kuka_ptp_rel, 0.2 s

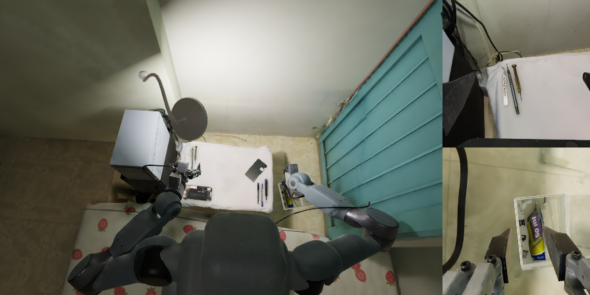R joints -17 31 -57 94 100 -33 38, 419 -322 202, 25 -6 -97, 16 -98 10, 33. L joints 85 -38 -19 -138 -60 33 -40, 425 209 472, 82 -12 -56, -16 -99 -2, 101. Camera 35 45 1596, 38 1 -92, 6 -100 1

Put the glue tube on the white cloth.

R: PTP_REL {A1 -2.13, A2 1.92, A3 -4.24, A4 -8.94, A5 -6.37, A6 5.51, A7 -12.29}
R: GRIP(34.0)
